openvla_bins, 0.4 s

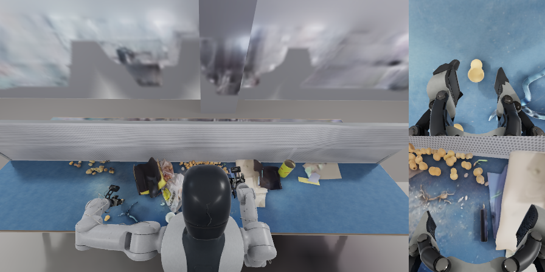R 225 311 1185, -14 -22 97, 99 -10 12, 121. L -666 508 1219, 8 21 97, 99 13 -11, 48. Camera 1295, 0 -67 -75

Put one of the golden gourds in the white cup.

128 128 128 128 128 128 255 127 133 134 128 128 128 103
